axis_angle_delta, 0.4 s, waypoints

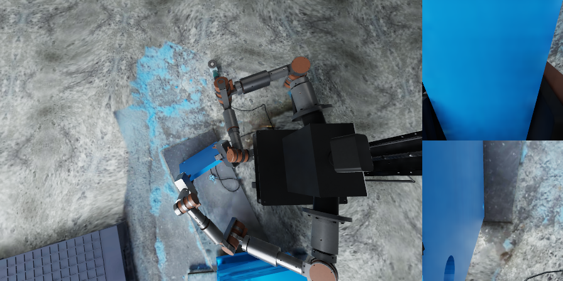R 394 -78 487, 40 -18 -90, 46 -81 37, 72. L 564 66 443, -6 -43 -90, 47 -81 36, 27. Camera 444 62 1497, -1 -21 -98, -100 3 0

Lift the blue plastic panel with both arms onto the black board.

right position: 0.1 -0.7 0.2; rotation: 0.30 -0.60 -0.74 0.2; gripper: 7.2
left position: 0.0 -0.1 0.0; rotation: 0.35 0.12 -0.93 0.4; gripper: 0.0
